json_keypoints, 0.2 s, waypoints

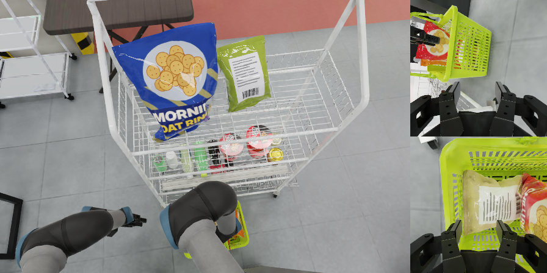R 287 43 221, 1 0 -100, 5 -100 0, 50. L 374 301 200, -20 -82 -53, -15 56 -81, 50. Camera 152 1 1651, 42 -7 -91, -15 -99 1
{"right": {"points": [285.9, 43.1, 341.1, 284.8, 77.6, 221.0, 288.5, 7.6, 221.3]}, "left": {"points": [397.8, 399.5, 263.6, 369.0, 320.2, 171.4, 379.5, 280.9, 228.5]}}

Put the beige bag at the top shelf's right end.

{"right": {"points": [285.8, 42.5, 357.8, 286.8, 77.5, 237.8, 290.8, 7.7, 237.9]}, "left": {"points": [397.8, 399.5, 263.7, 369.0, 320.2, 171.5, 379.6, 281.0, 228.5]}}
